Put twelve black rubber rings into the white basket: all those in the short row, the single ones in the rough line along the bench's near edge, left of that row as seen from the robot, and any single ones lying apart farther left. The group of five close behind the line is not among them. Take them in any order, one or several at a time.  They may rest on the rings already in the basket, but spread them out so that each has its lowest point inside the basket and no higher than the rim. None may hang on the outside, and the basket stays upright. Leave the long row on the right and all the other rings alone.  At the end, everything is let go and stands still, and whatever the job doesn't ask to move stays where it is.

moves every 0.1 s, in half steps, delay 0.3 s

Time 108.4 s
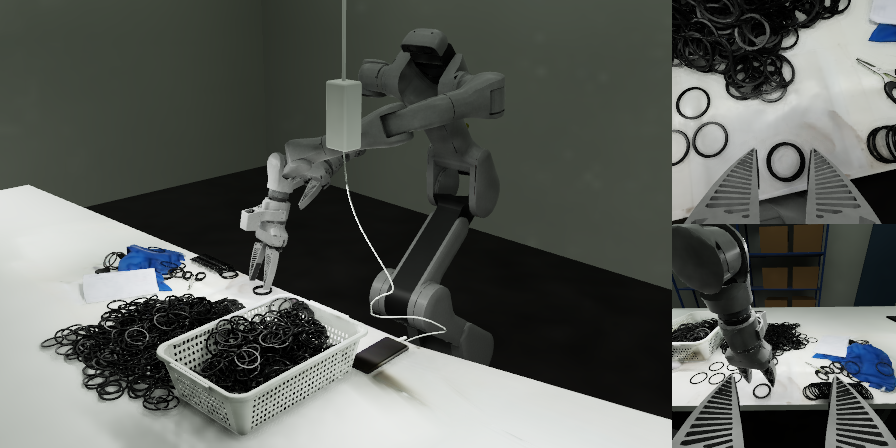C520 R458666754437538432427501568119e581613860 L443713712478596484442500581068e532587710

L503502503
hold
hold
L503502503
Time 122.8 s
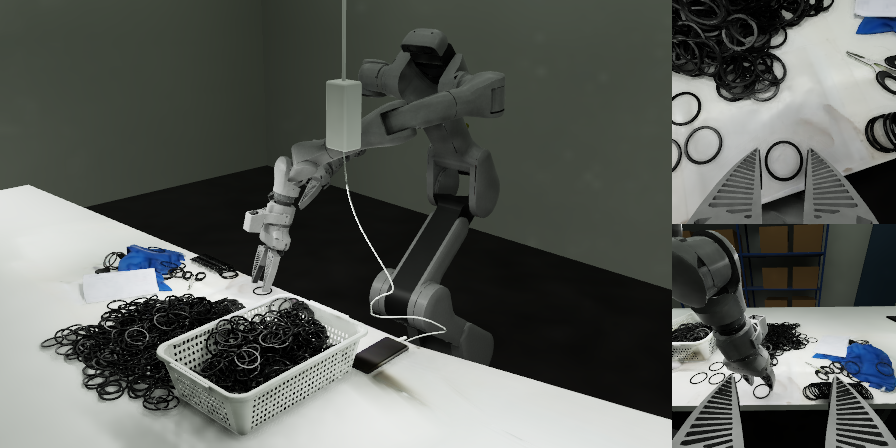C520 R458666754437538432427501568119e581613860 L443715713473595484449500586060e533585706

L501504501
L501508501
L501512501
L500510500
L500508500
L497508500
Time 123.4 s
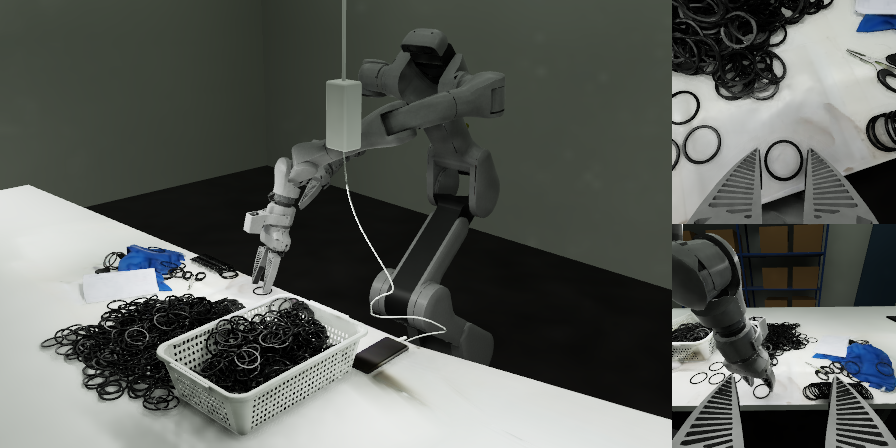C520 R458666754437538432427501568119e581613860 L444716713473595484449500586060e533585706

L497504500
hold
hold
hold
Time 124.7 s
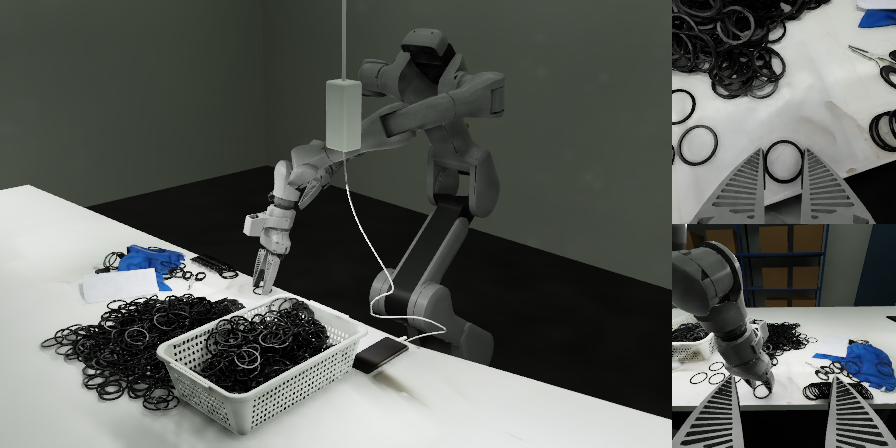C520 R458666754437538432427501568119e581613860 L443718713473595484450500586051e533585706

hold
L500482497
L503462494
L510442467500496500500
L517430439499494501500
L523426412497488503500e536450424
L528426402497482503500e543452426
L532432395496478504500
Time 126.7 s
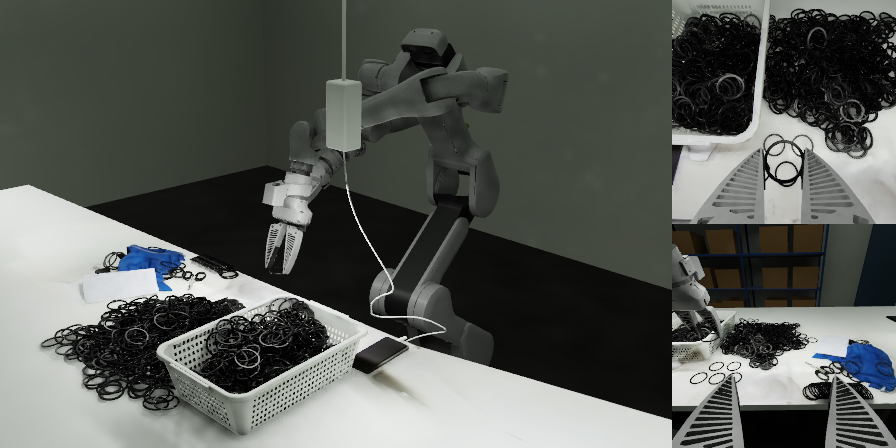C520 R458666754437538432427501568119e581613860 L461680663477592469423502563051e554559678

L526494431497484503500
L525494429497484503500
L524494428497484503500
L522494426496484504500
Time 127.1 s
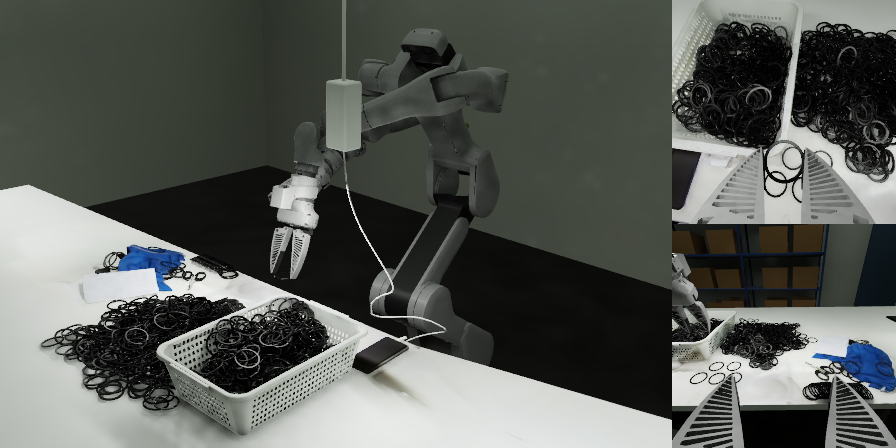C520 R458666754437538432427501568119e581613860 L466679651479591465417502555051e558559675

L524496428496486504500
L524496428497486503500
L525498426497484503500
L526500431497486500500
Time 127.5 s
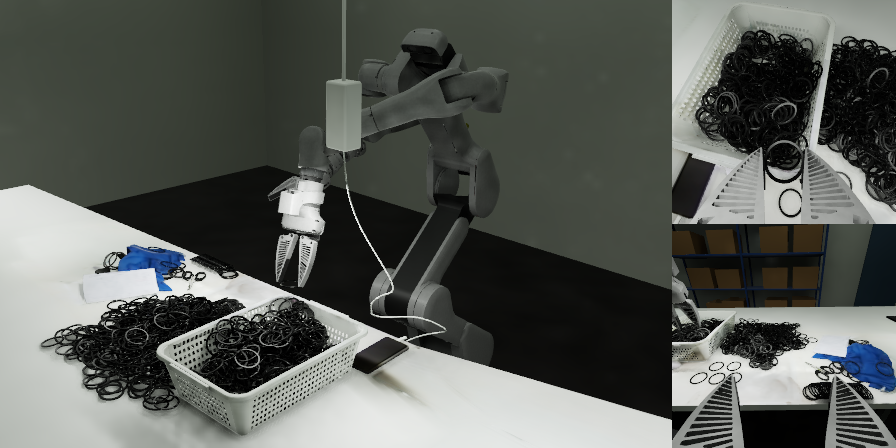C520 R458666754437538432427501568119e581613860 L470679637481590461412501547051e561559673

L528502432497488500500
L525502432497488503500
L528508432497488503500
L528514432497488500500
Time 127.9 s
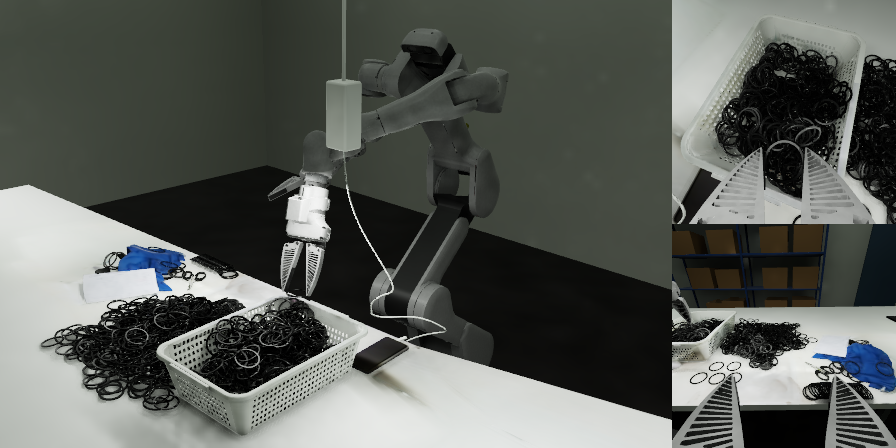C520 R458666754437538432427501568119e581613860 L474678623484589458407501538051e563561671

L518512460499492499500
L511520471499494501500
L511526471499496501500
L516526467497494500500
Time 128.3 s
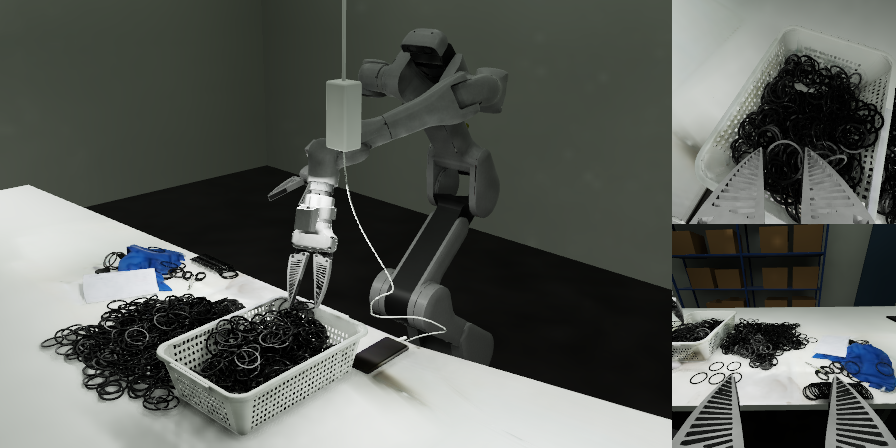C520 R458666754437538432427501568119e581613860 L479680611486589456405500530051e564564670

L510514478
L506514486
L504516486
L505518488
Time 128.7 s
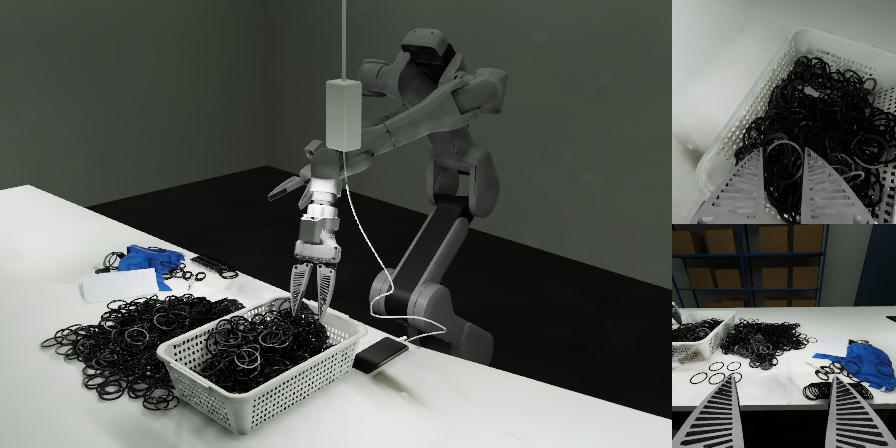C520 R458666754437538432427501568119e581613860 L481684606487588455404500528051e563567670

L505514490
L505512493
L505510493
L503510494
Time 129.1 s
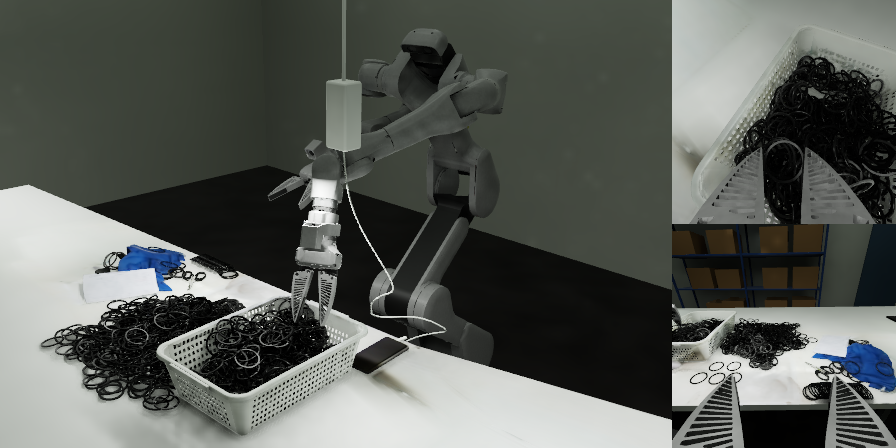C520 R458666754437538432427501568119e581613860 L481687604487588454404500527051e562569670

L502508493
L503510494
L503506494
L503504497
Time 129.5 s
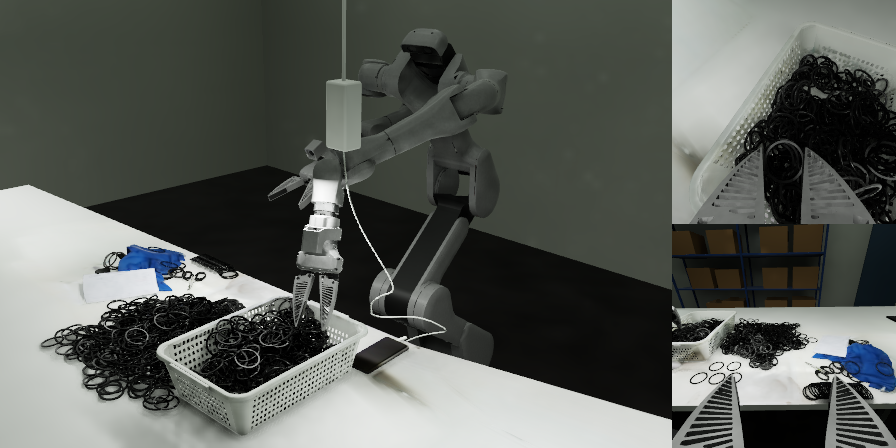C520 R458666754437538432427501568119e581613860 L482689602487588454404500527051e562570670

hold
hold
hold
hold
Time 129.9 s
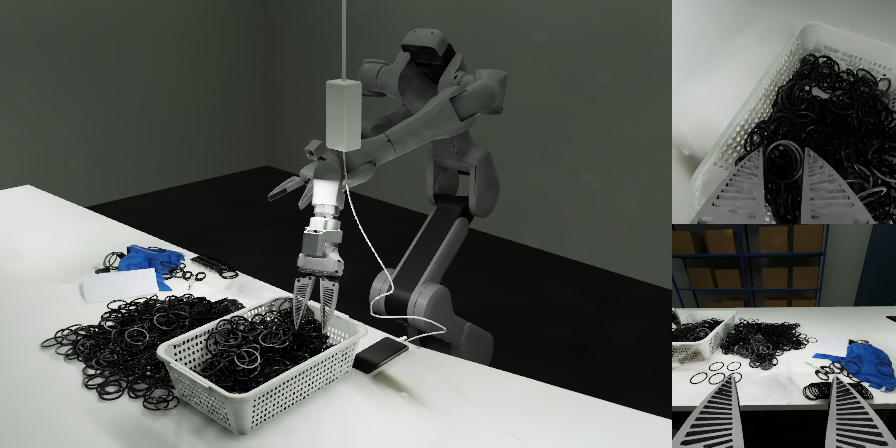C520 R458666754437538432427501568119e581613860 L482690602487588454404500527051e561570670

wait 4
L500486500500500500514
L500474503500500500509
L503454521500500500505
L505440541
L502442552503498503540
L501452555501496504540
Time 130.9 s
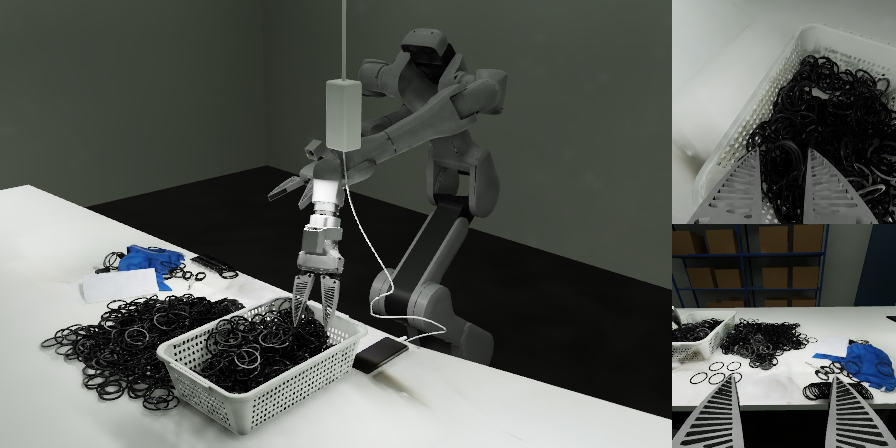C520 R458666754437538432427501568119e581613860 L483687603488588454404501528060e563568670

L503460557500498503540
L503462557501498501526
L503466551501498501514
L501470543
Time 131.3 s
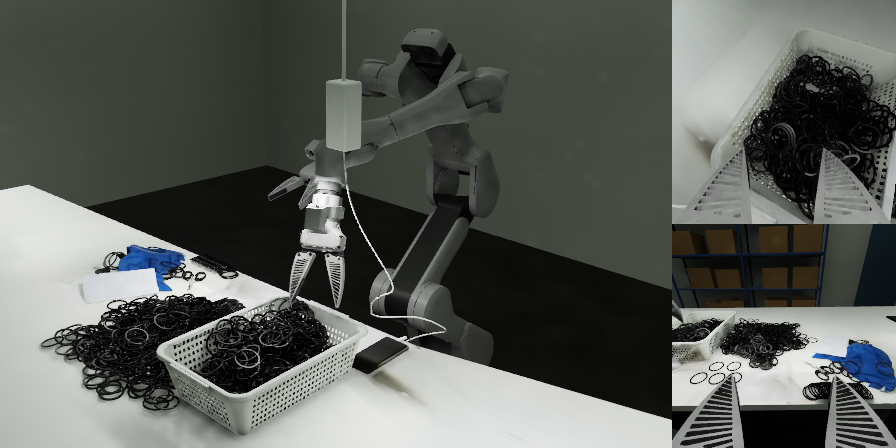C520 R458666754437538432427501568119e581613860 L484678614488588454404501528100e568561668

L501474534
L497480521
L499484517
L503488519
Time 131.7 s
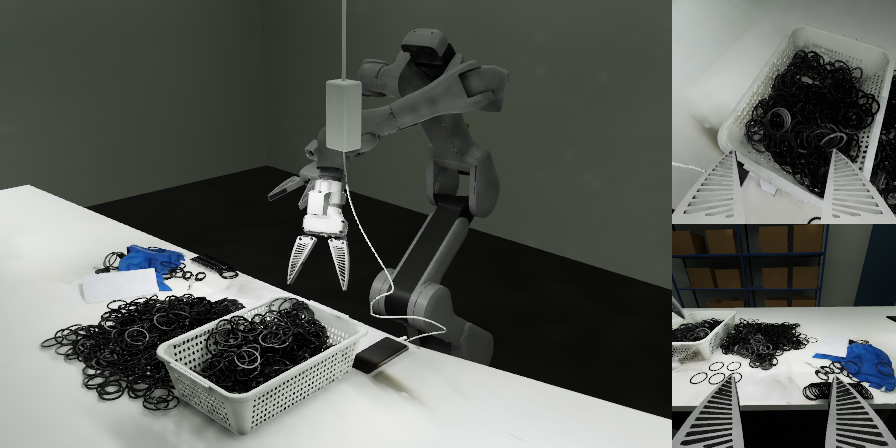C520 R458666754437538432427501568119e581613860 L485673624487588454404501528119e570554669

L500486518
L501488516
L501490513
L501494510
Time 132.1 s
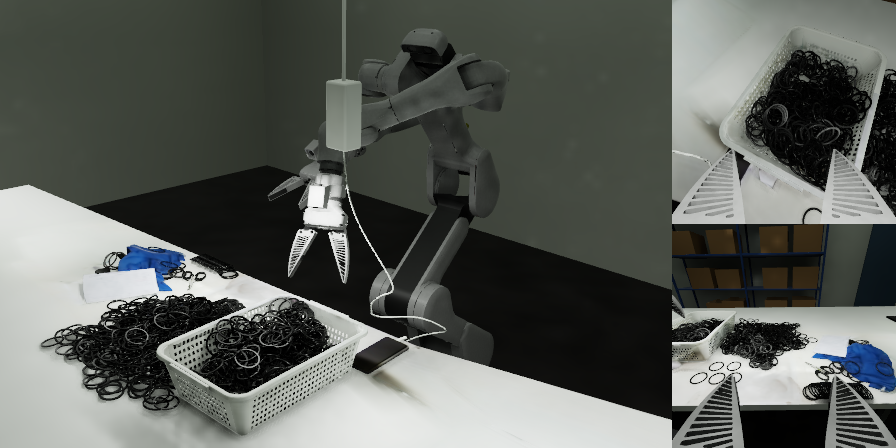C520 R458666754437538432427501568119e581613860 L485671628487588454404501528119e570551670

L501494510
L501494510
L501492510
L501492510
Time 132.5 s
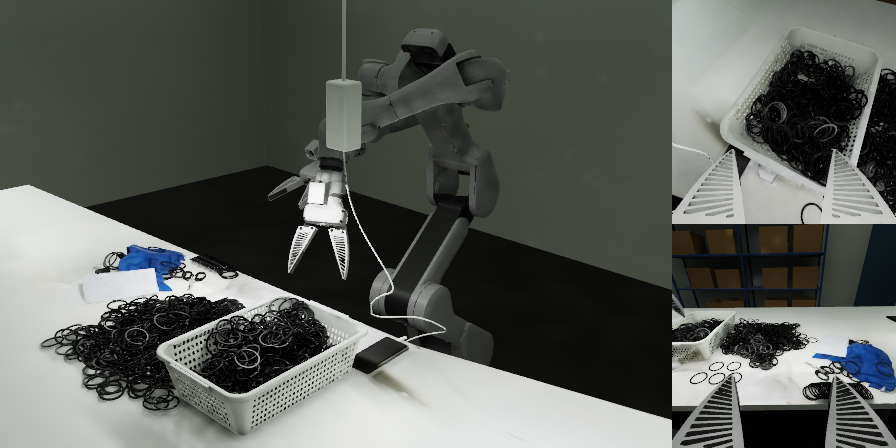C520 R458666754437538432427501568119e581613860 L485670629487588454404501528119e570549671

L501494507
L503496503
hold
hold
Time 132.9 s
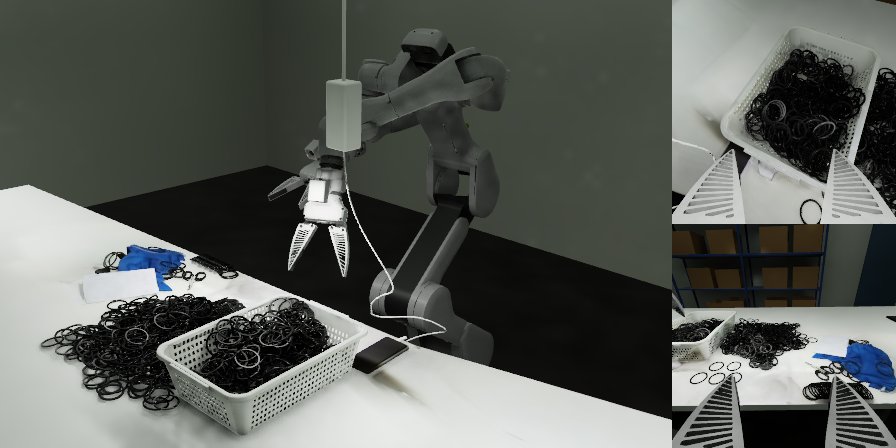C520 R458666754437538432427501568119e581613860 L485669631487588454404501528119e570548672

hold
hold
hold
hold
hold
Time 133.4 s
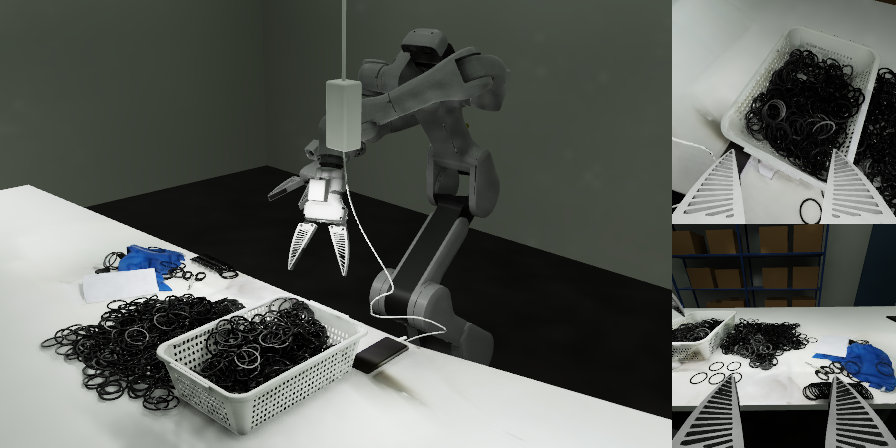C520 R458666754437538432427501568119e581613860 L485669631487588454404500528119e570548672

hold
hold
hold
hold
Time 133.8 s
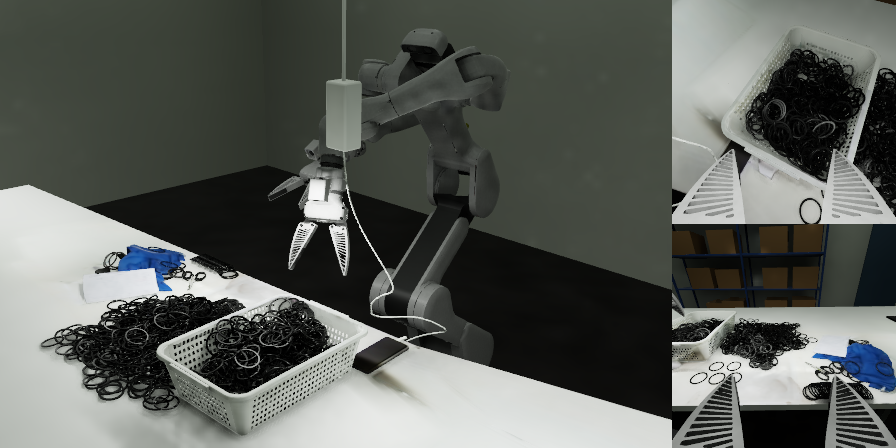C520 R458666754437538432427501568119e581613860 L485669631487588454404500528119e570548672

hold
hold
hold
hold
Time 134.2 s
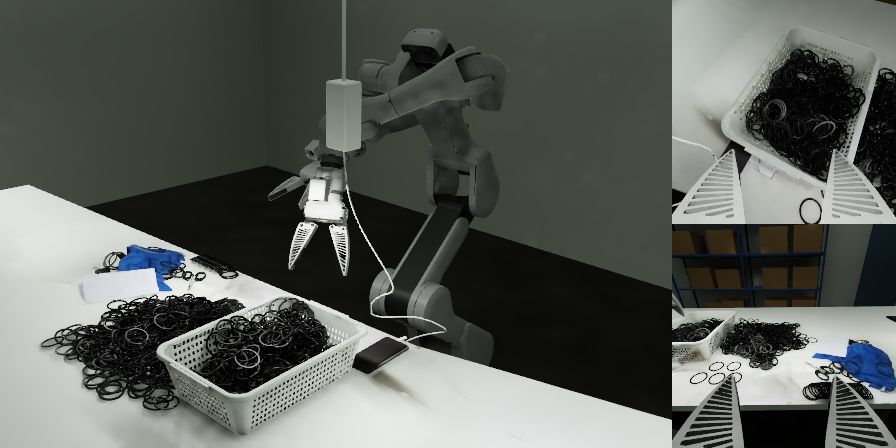C520 R458666754437538432427501568119e581613860 L485669631487588454404500528119e570548672

done
